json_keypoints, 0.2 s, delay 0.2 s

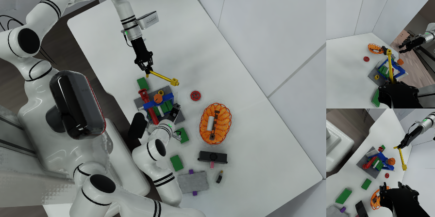R 320 -74 204, 46 35 -81, 67 46 58, 46. L 329 144 155, -6 -81 -58, -81 -30 50, 12. Camera 144 -314 1347, 13 24 -96, 87 -49 -1
{"right": {"points": [264.8, -116.9, 301.4, 298.2, -89.9, 184.5, 342.6, -59.1, 223.3]}, "left": {"points": [336.2, 241.4, 224.0, 316.0, 139.1, 162.6, 341.9, 148.6, 146.5]}}

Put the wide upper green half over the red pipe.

{"right": {"points": [259.1, -162.7, 269.7, 276.8, -131.3, 150.6, 330.4, -109.3, 182.8]}, "left": {"points": [346.7, 251.4, 223.6, 329.0, 161.6, 145.3, 346.6, 167.1, 137.6]}}
